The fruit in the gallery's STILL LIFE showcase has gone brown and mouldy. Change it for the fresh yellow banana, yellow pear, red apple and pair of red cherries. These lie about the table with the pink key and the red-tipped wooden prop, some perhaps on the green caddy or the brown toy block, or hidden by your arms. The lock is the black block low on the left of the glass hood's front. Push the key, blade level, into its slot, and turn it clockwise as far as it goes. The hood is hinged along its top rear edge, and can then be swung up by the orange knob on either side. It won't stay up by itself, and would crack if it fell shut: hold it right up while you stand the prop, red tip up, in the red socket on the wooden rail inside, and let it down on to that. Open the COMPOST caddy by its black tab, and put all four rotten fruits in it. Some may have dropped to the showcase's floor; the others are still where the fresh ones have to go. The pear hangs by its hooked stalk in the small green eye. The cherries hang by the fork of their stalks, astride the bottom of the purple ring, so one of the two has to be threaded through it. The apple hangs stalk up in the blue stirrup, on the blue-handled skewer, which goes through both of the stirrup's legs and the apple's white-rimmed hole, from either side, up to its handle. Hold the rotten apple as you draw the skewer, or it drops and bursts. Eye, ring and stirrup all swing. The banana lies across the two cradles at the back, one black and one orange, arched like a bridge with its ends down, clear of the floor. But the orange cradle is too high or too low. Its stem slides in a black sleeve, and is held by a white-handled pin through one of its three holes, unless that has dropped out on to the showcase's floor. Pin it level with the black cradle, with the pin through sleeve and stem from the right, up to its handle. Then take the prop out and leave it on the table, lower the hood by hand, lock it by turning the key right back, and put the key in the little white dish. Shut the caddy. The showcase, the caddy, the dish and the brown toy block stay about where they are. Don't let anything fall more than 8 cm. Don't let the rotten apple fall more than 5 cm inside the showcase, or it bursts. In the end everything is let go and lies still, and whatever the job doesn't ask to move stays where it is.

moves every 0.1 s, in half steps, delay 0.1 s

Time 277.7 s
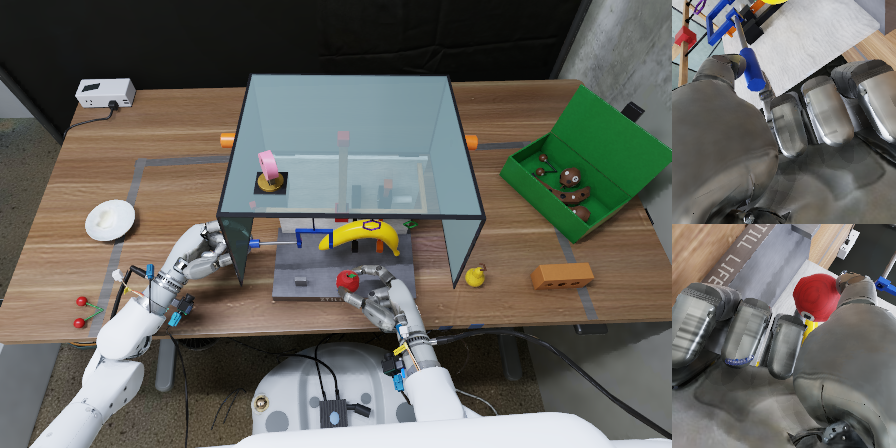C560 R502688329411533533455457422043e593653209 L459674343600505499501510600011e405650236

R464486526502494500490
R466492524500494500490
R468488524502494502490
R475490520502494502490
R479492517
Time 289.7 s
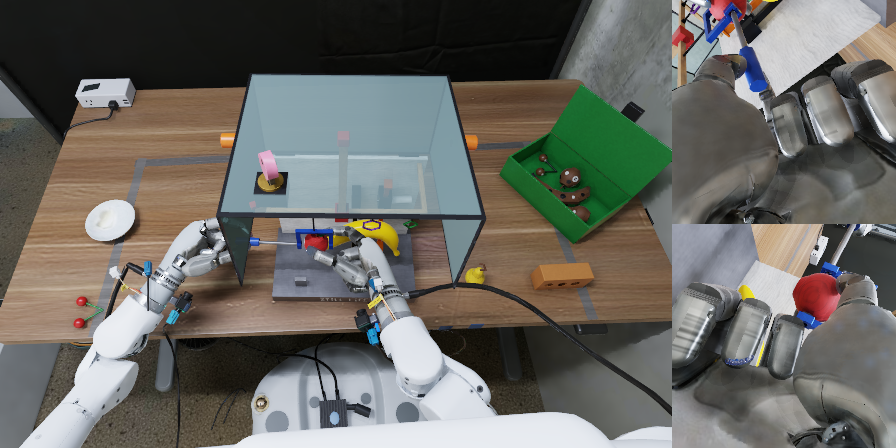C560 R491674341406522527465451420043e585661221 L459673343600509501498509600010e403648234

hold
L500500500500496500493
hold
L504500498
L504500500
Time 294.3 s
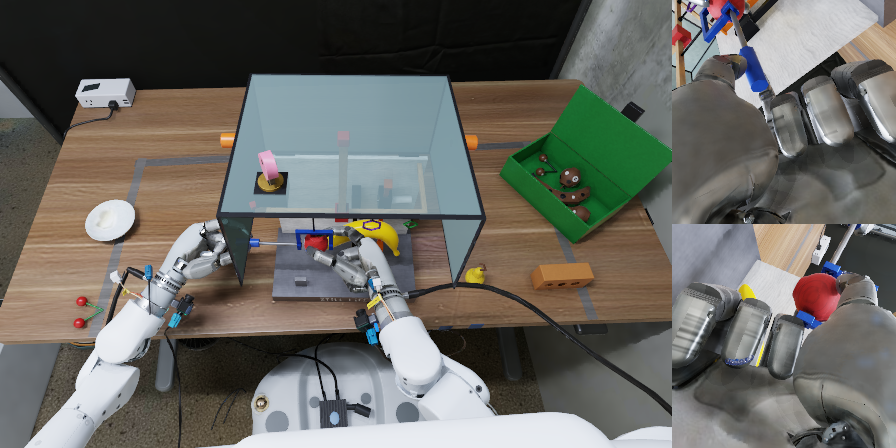C560 R491675341407524528464452420043e585661221 L459673343600509504496510599009e403648233

hold
R498500498500500496490
R498502498500500494490
R498500498
R500500498500498494490
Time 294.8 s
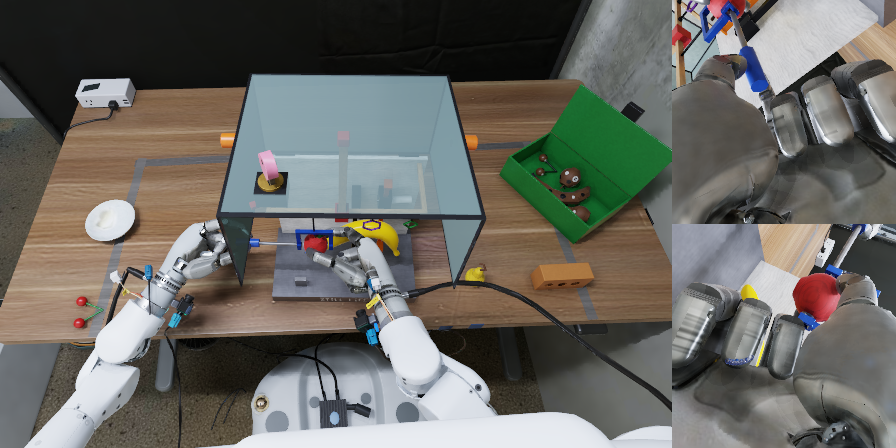C560 R490675340408528527463453420043e586662222 L459673343600509504496510599009e403648233

R500504498498498494490
hold
hold
hold
hold
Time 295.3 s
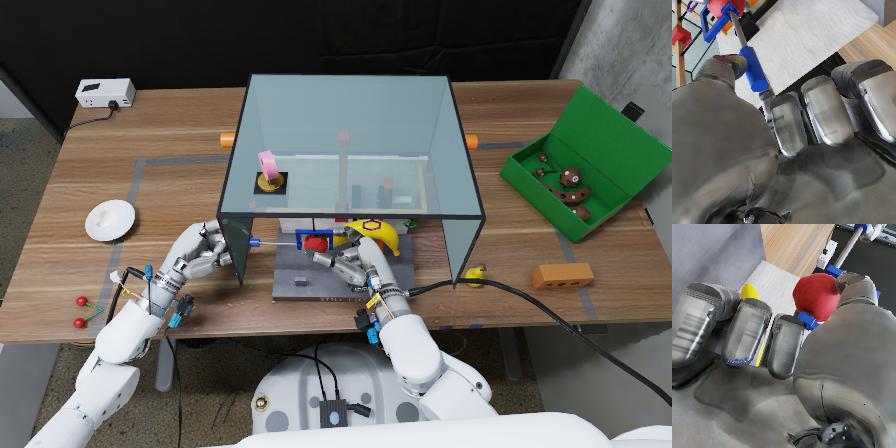C560 R490675340408530526462454420043e586662222 L459673343600509504496510599009e403648233

hold
hold
L502498500
L504498500
L506500498
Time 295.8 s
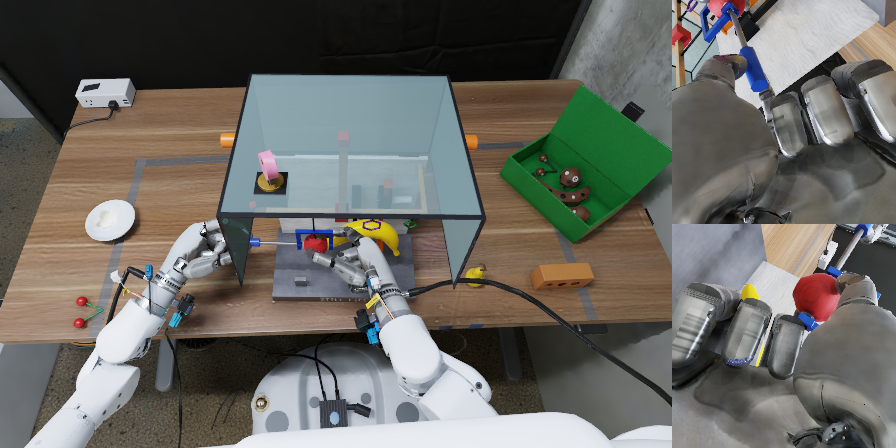C560 R490675340408530526462454420043e586662222 L459673343600509503496509599009e403648233

L508500499
L512500499
L514502497
L514502497
L514502497
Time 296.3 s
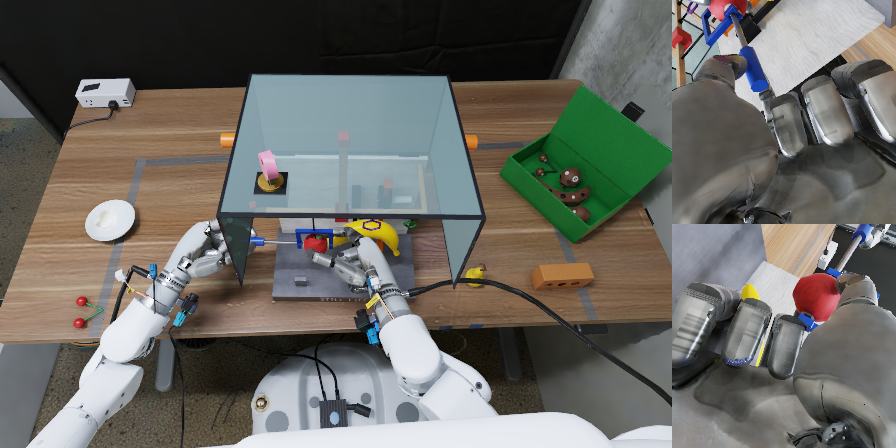C560 R490675340408530526462454420043e586662222 L462672343600509504496509599009e403648233

L510502499
L504502498
hold
hold
L514502499
L528502498
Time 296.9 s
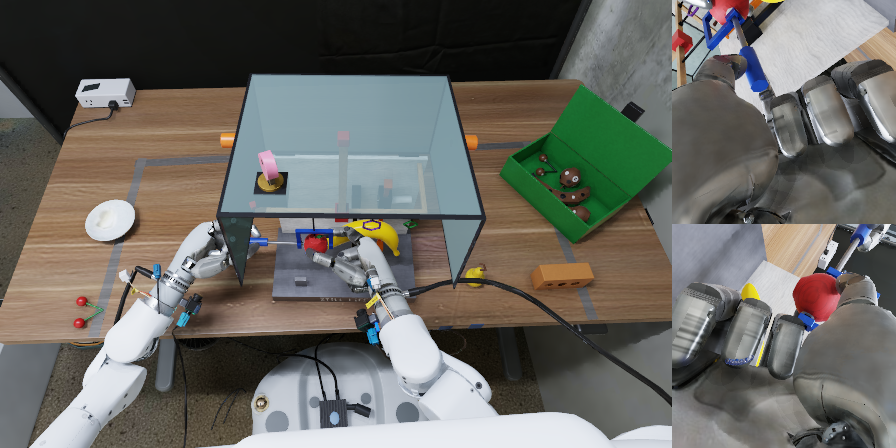C560 R491675340408530526462454420043e586662222 L464673343600509504496509599009e404649232

L532500498
L528500498
L522500498
L512500499
L510500499
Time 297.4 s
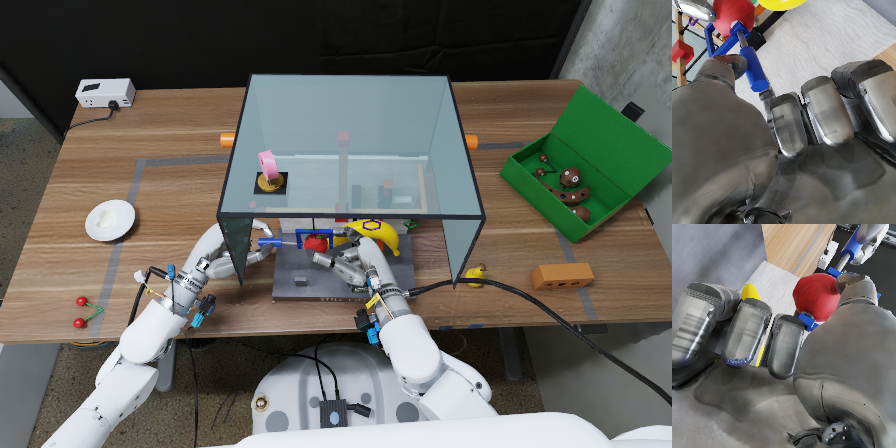C560 R490675340408530526462454420043e586662222 L470673343600509503496509599009e405650231

L512500499
L516500499
L516500499
L512500499
L506500498
